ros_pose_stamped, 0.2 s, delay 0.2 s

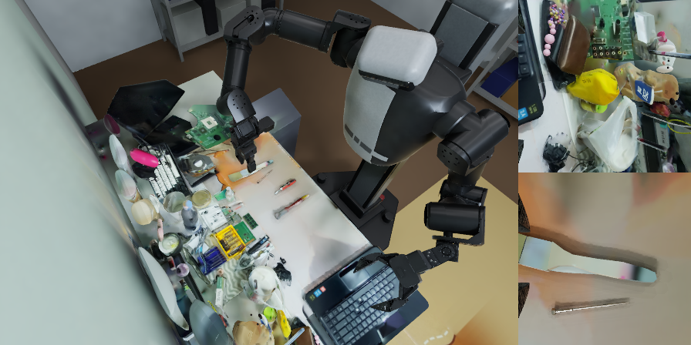R 375 -276 60, 0 -1 -100, -7 100 -1, 48. L 380 337 194, 78 -22 -58, -27 -96 0, 92. Camera 701 301 1085, -30 -43 -85, -82 57 0
right_pose: {position: {x: 0.3751, y: -0.2756, z: 0.0604}, orientation: {x: -0.034, y: 0.999, z: -0.003, w: 0.001}}
right_gripper: {position: 0.0475}
left_pose: {position: {x: 0.3803, y: 0.3370, z: 0.1939}, orientation: {x: 0.881, y: -0.122, z: 0.453, w: 0.063}}
left_gripper: {position: 0.0924}

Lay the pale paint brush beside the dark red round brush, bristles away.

right_pose: {position: {x: 0.3803, y: -0.2789, z: 0.0560}, orientation: {x: 0.023, y: 1.000, z: 0.001, w: 0.003}}
right_gripper: {position: 0.0480}
